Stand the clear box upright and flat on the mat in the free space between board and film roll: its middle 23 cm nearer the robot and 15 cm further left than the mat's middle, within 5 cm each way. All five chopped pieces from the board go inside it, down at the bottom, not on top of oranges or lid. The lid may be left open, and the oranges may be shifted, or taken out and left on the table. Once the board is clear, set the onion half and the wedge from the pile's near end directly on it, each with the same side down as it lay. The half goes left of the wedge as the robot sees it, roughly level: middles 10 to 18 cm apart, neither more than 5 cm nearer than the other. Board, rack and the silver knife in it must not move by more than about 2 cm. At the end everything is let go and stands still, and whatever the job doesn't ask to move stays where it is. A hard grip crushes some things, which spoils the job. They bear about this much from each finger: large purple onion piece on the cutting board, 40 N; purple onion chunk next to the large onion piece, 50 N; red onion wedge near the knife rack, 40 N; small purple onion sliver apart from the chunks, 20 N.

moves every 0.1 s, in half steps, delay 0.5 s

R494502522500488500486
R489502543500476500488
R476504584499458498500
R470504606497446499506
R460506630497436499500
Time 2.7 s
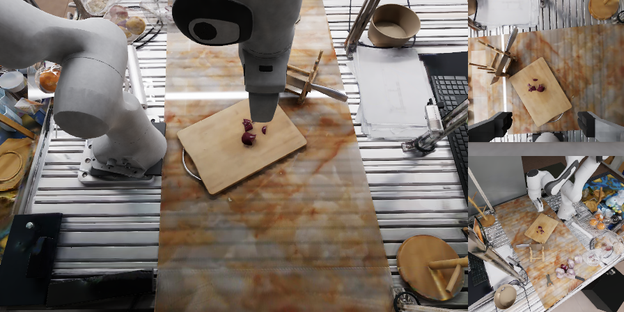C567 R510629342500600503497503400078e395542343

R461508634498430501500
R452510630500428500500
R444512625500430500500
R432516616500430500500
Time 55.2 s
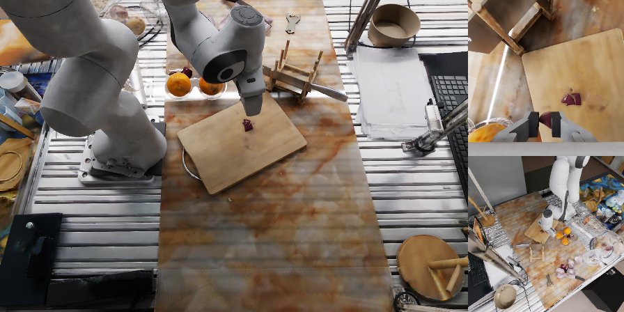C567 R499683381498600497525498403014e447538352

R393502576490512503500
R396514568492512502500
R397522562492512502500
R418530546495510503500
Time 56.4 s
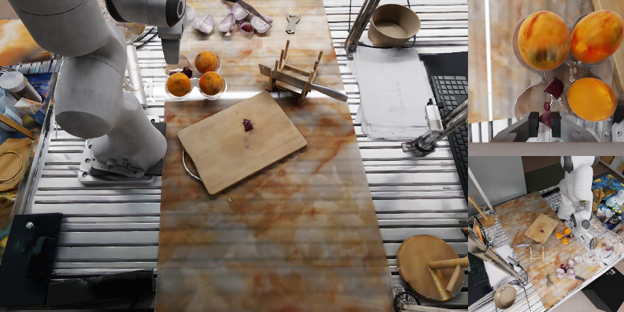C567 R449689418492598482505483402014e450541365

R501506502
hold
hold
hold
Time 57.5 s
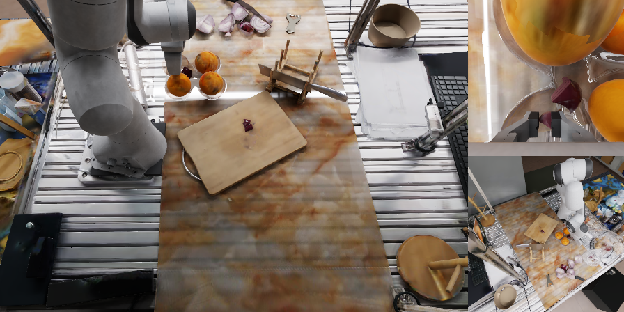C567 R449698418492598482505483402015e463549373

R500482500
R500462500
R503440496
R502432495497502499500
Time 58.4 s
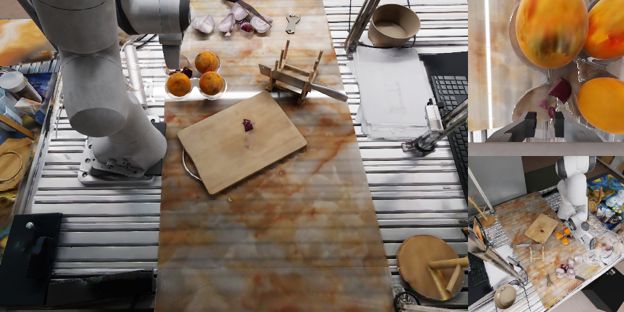C567 R450688418492598483504483402020e450542366

R618486425506562490500
R600504425505560493500
R597504420507560492500
R584510409505560493500
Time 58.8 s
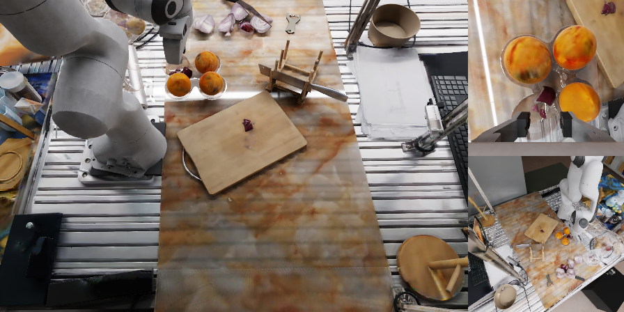C567 R461680411495599485478484404036e427537363

R579516403505560493500
R575528401506560494500
R573536402508558493500
R561538417507550496500
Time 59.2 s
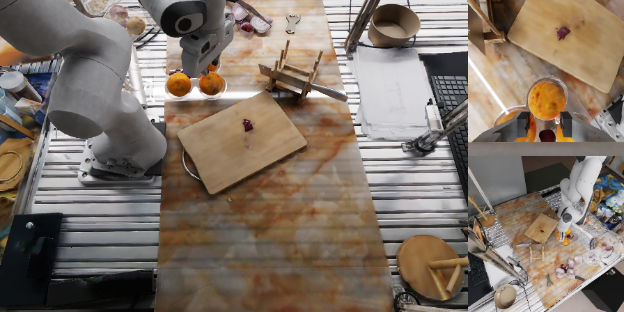C567 R484678394497600491436491424036e425537362

R558538424507548496500e622526363
R549536431504542495500e594528397
R541538434505538497500e578528431
R522530453504522500500e552520462
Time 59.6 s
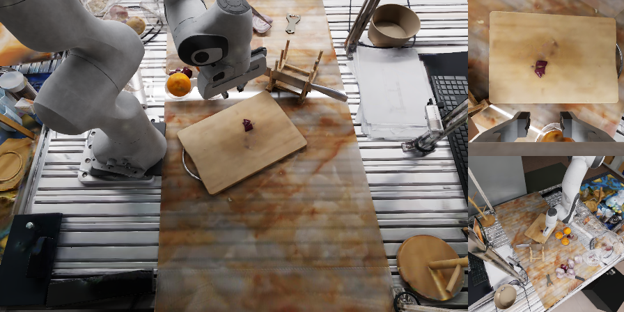C567 R499683374499600496409497458036e440537356

R510514481500508500500e522510490
hold
hold
hold
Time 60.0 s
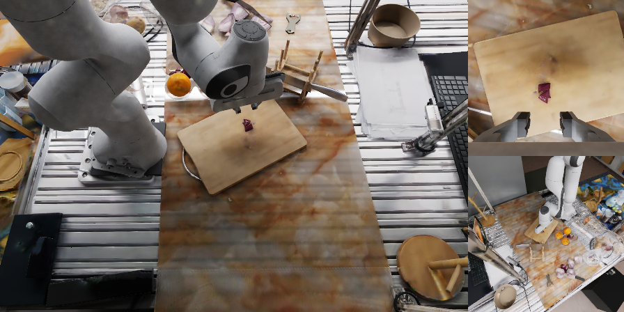C567 R507687364500600499402500480036e455539342

hold
hold
hold
hold
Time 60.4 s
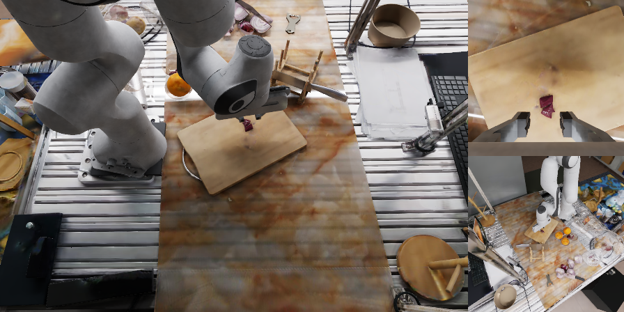C567 R508689362500600499401500483036e461542339

R497522499500494500500
R496544497500488500500
R498562501503490501500
R503564498e580544556
R504544495
R504520500
R502504499
R501504497
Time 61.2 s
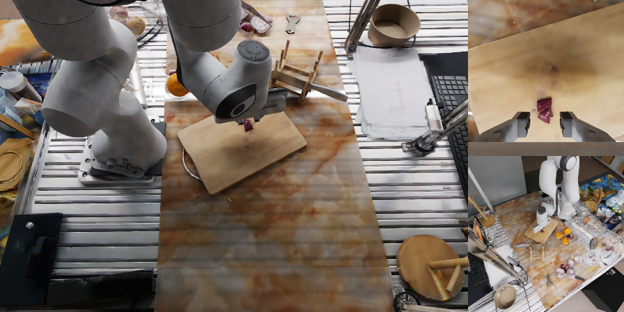C567 R507695361500600500402500478036e466544342

R502502499499500498484
R502502499500500500484
R500502500500500500492
hold
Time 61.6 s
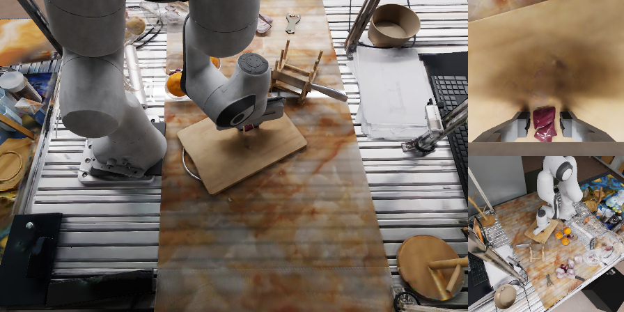C567 R508701361500600500403500477036e475549349

hold
hold
R499482498
R499460498
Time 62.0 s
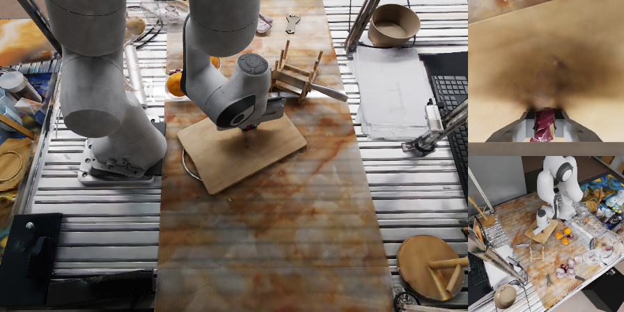C567 R508701361500600500403500478020e475550349

R492436507
R485428513e396446494
R473448522e413460517
R472462527
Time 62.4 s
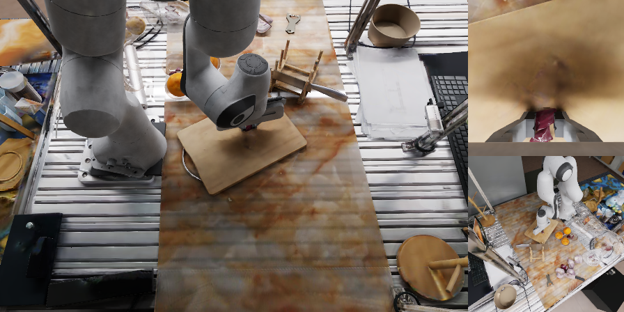C567 R508701361500600500403500478020e472548348

R483482514
R497492499
R503500494
R503498498
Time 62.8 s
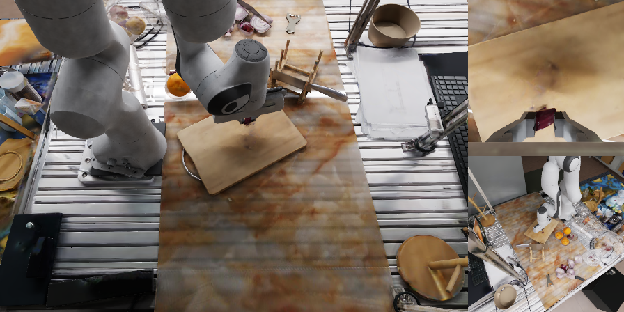C567 R505690363500600500403500478020e460541345

hold
hold
hold
hold
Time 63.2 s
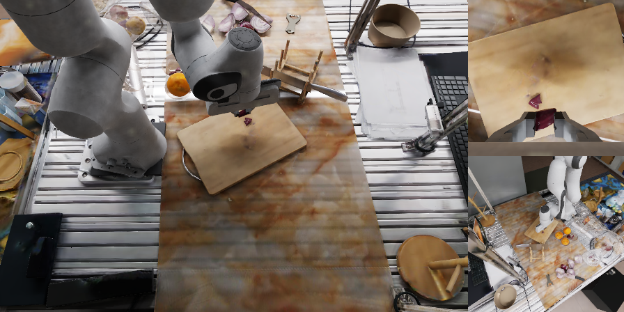C567 R503688365500600500402500478020e454539347

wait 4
R491494517498490501500
R483486535497480502500
R465474568495466503500
R454466585493456504500
R434466603494446506500
R427470607493440508500
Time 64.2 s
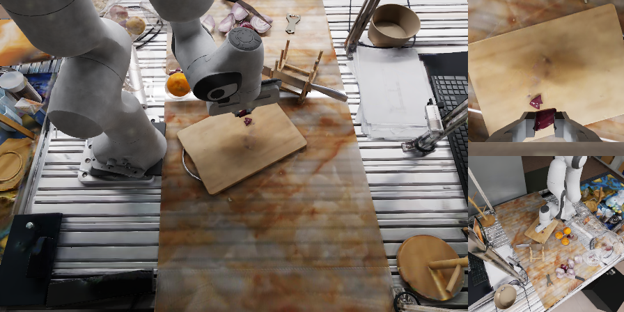C567 R503687366500600500403500475020e451538349

R414482603494438510500
R410486597494438510500
R399496582496438509500
R390500573494438510500
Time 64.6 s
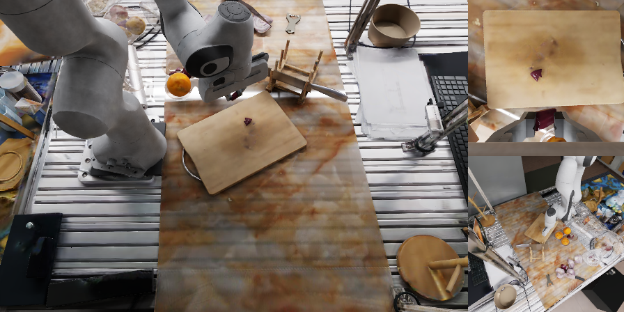C567 R493681383499600495417496445020e440537354

R383510561495440512500
R383516557496442514500
R403528543498452513500
R420534533499462510500
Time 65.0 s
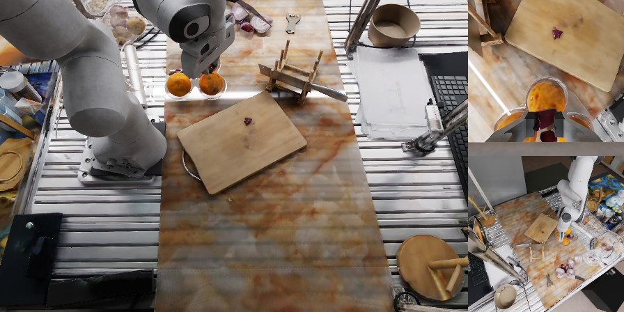C567 R474678403495599489453488413020e429536357

R461544517498480505500
R482552508499494503500
R500556504
R502556503
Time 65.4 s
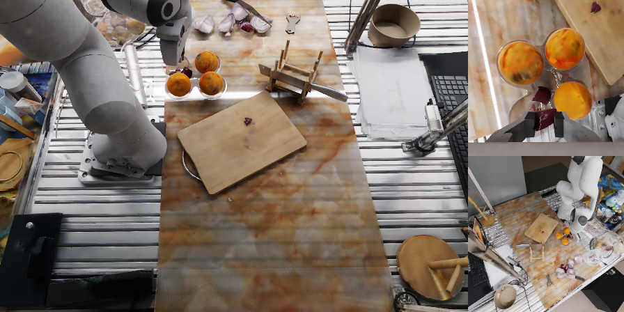C567 R450681414493598483495483402020e430537361

R500542504
R500532504
R502516503
R501508502
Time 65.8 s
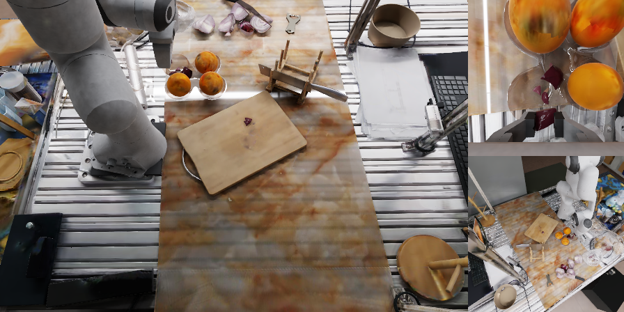C567 R444691416492598482504482402020e443541369

hold
hold
hold
R500502500500500500508
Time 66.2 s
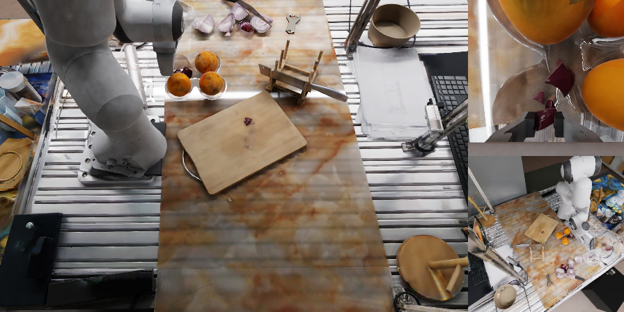C567 R444698416492598482504482402020e453545376

R500500500500500500508
R500500500500500500507
hold
hold
hold
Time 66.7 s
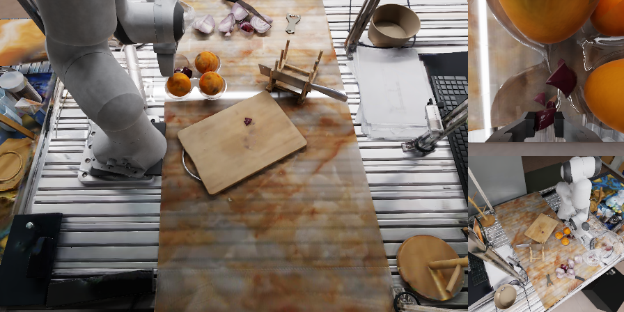C567 R444698416492598482504482402021e453546376

R500482500
R500462500
R503438496
R503430494
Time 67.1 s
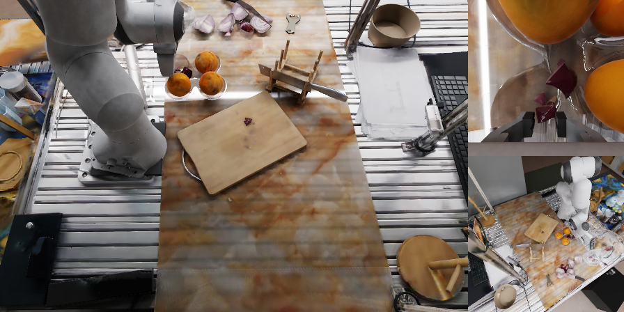C567 R444698416492598482504482402025e452545375

R519438489501490502512
R535448485504482503512
R570466470506470503508
R596476458507460505500
R616488444510454506500
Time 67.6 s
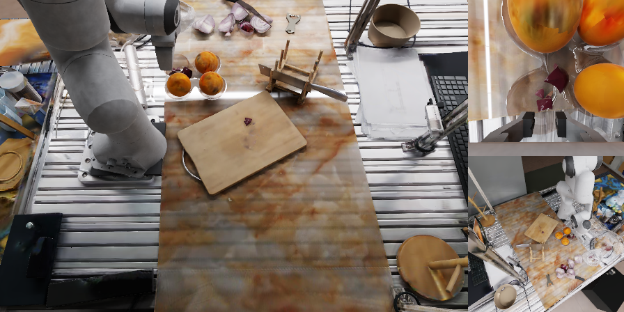C567 R445688416492598483504483402025e441540367

R619492442510452506500
R610498431511450503500
R602502424510450501500
R591510412510450501500
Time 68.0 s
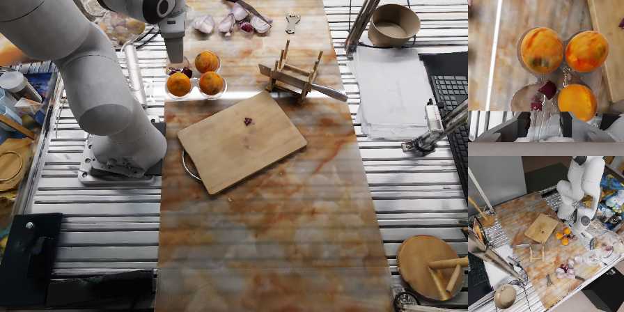C567 R457679411495599485525487404035e426536359

R584516405510450501500
R579526400509450500500
R578532401509452500500
R567540414507458501500
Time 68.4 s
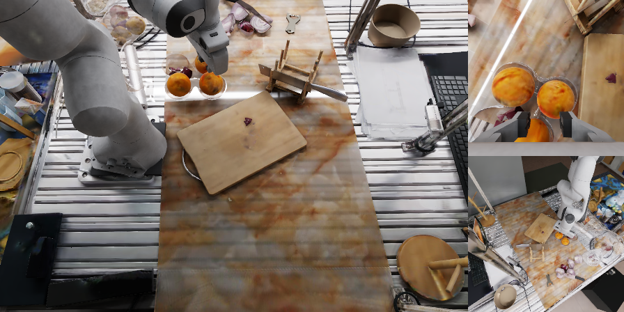C567 R481678398496600491559495419035e431536356

R560538427506464499500
R540528452503474498500
R524520466503484498500
R509506488502492499500
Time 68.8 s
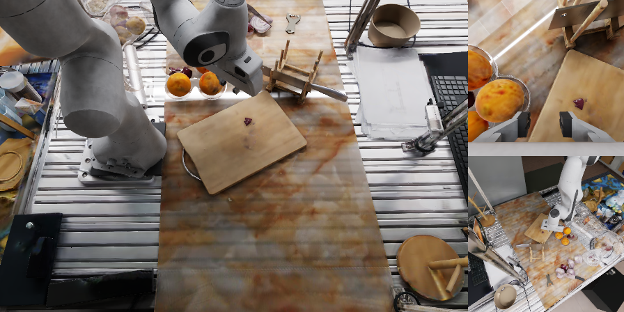C567 R497683378499600496584499446035e443537352

R503502496
hold
hold
hold
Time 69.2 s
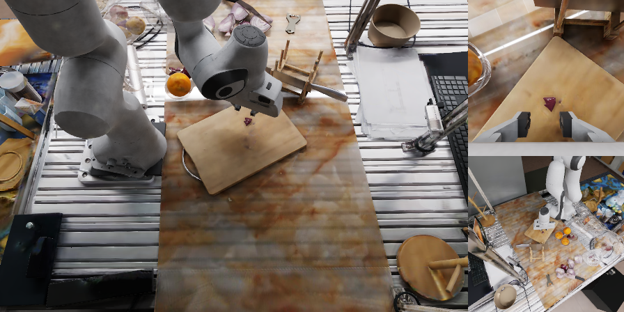C567 R506689367500600500593500463035e457540348

hold
R504520503500490500500
R507542508500480500500
R508560507501486502500
R506560503
R504536500
R501522502
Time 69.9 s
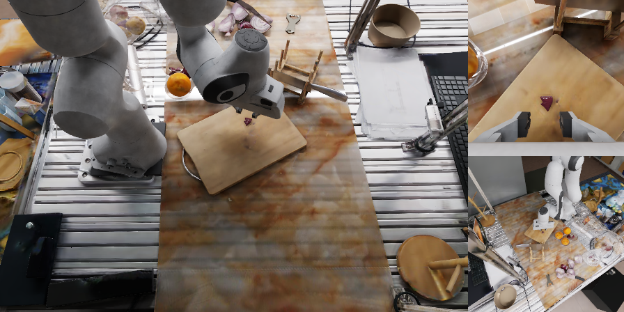C567 R506690366500600500594500467035e462542348

R502506499
R503502498
R502502499500498500486
R502502499500498500486
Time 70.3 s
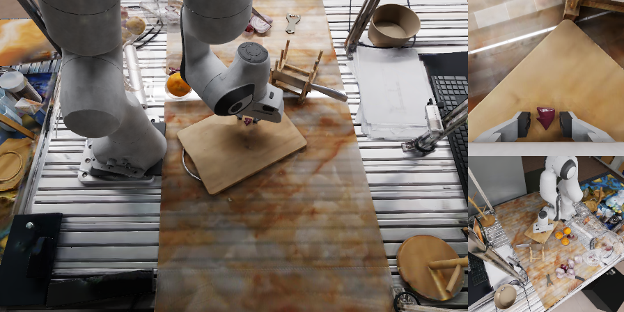C567 R507701367499600500596501473035e472548351

R502502499500500500493
hold
hold
hold
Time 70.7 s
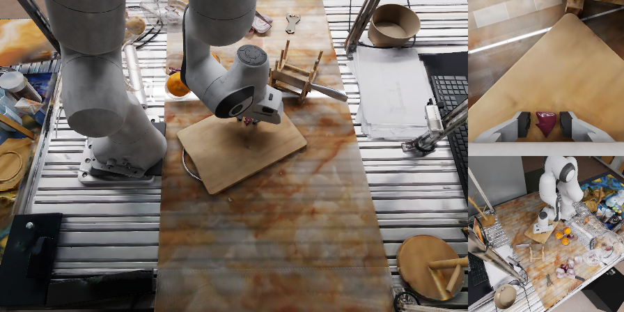C567 R507701367499600500596501473029e474549353

R500480500
R500458500
R491436505
R479430512
R469450522
R471466521
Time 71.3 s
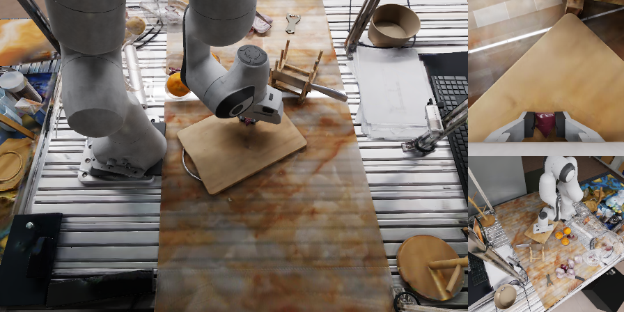C567 R507701367499600501596501473023e471548351

R484486512
R494494501
R500498496
hold
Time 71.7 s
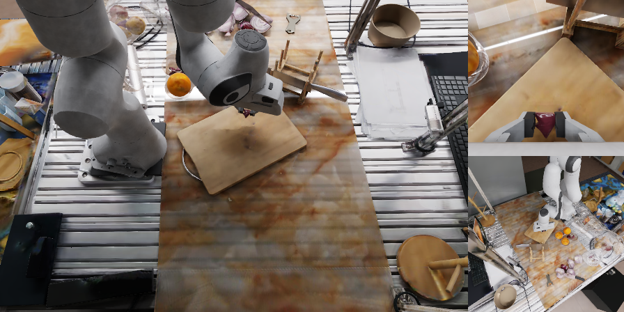C567 R505689370500600500596500473023e460541347

hold
hold
hold
hold
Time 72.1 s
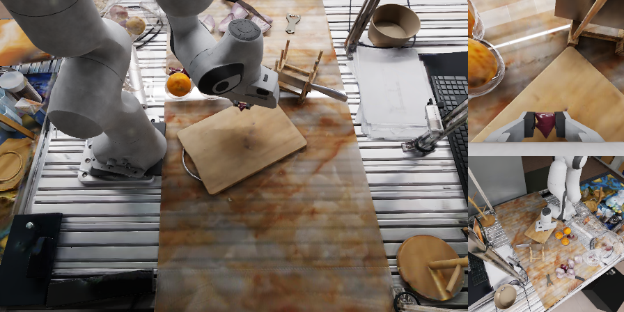C567 R503687371500600501596501473023e455539348

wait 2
R489492513498508501500
R477486529496518500500
R455472559494532501500
R443466578491544500500
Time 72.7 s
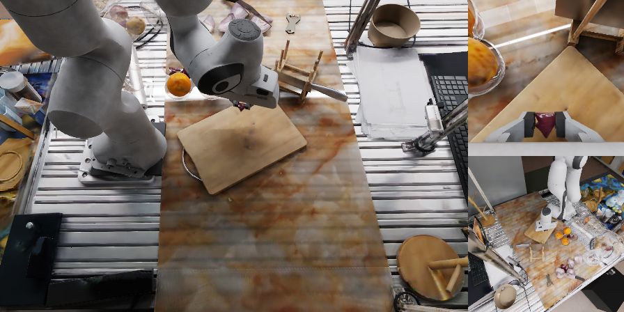C567 R503687372500600500596501473023e454539349

R429466590491552500500
R425472590490556499500
R419484584491556500500
R416488584491556500500
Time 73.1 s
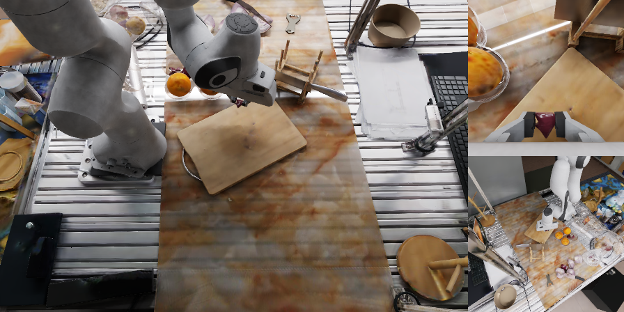C567 R498685377499600498592500460023e447538352

R411494578490556499500
R404500570489556497500
R398510559488556495500
R397514558488556495500
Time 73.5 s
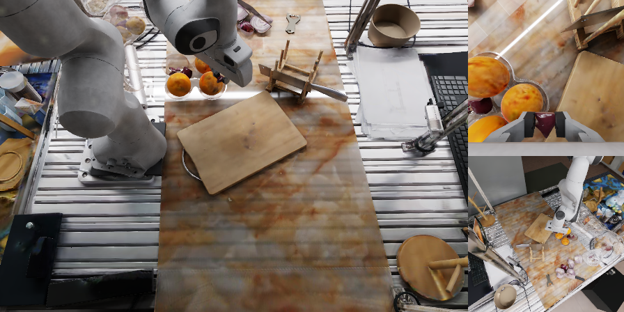C567 R483679395497600492569496427023e431536357

R410526548491546496500
R428534540492538498500
R464546522497522499500
R485552515500510500500
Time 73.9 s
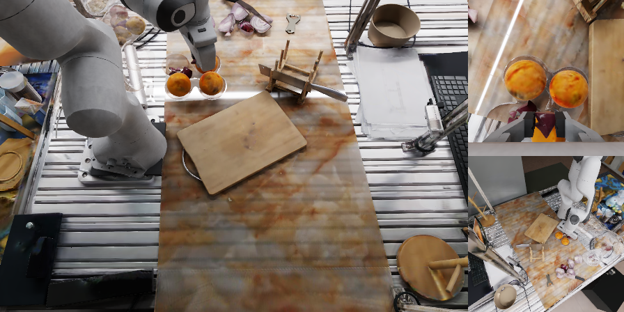C567 R463679409494599486533489406023e427537360

R497558506e628542536
R497560504
R501544506
R503532505
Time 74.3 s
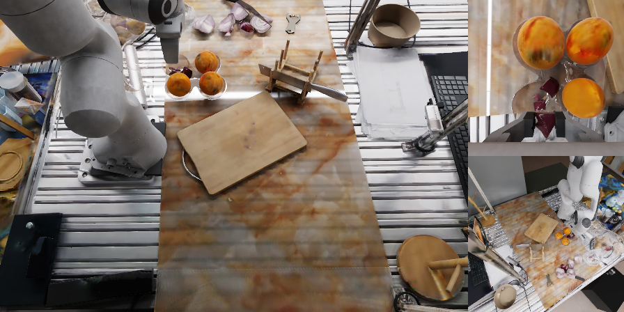C567 R448685416492598482506482402023e438539365

R501516502
R498506501
R501500502
hold
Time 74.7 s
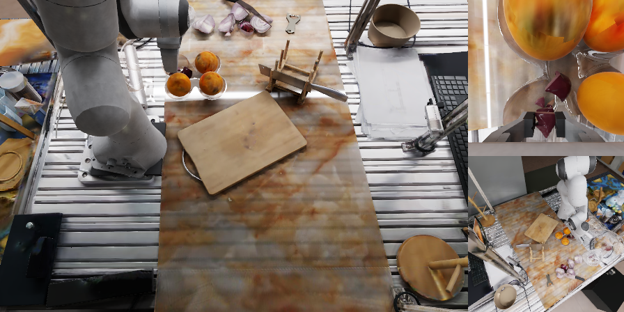C567 R448696417492598482505482402023e458545370

hold
hold
R500500500500500500508
R500500500500500500508
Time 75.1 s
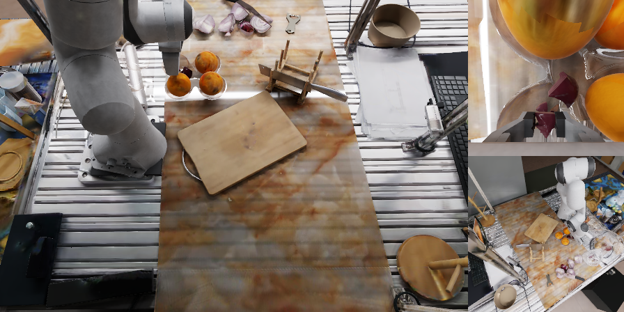C567 R448697417492598482505482402023e461547373

R500500500500500500507
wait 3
R500480500
R500458500
R503436501500496500500
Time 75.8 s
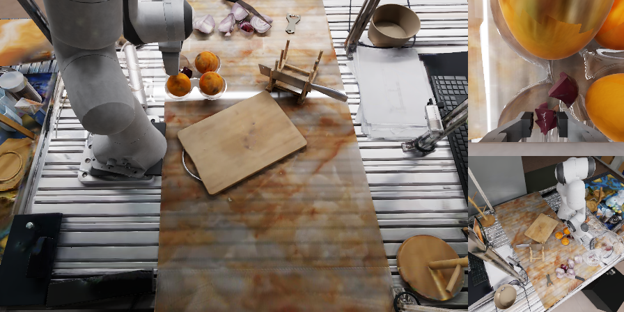C567 R448697417492598482505482402028e460547372

R501432502500494500500
R511448524505474504540
R522464543508452507540
R535488574513430511537
R547502588517412514515
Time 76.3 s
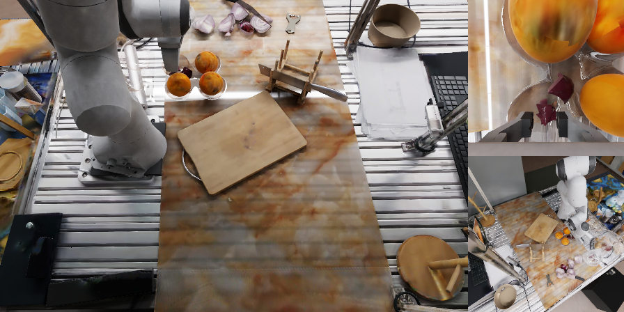C567 R448690418493598483505483402028e454543368

R550520593519408513506
R551526591517410509500
R543534588515414503500
R538540584515420503500
